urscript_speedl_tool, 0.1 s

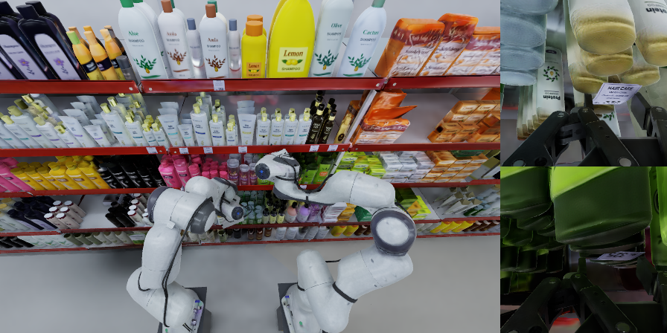R 171 772 770, 35 51 78, -90 -4 43, 55. L -176 1130 658, -35 74 57, -90 -9 -43, 45. Camera 1276, 1 75 66, 100 -1 0

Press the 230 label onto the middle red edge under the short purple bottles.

speedl(in_tool([0.000, 0.000, 0.000, 0.00, 0.00, 0.00]), a=5) # right
rq_move(97) # right
speedl(in_tool([0.000, 0.000, 0.000, 0.00, 0.00, 0.00]), a=5) # left
rq_move(174) # left
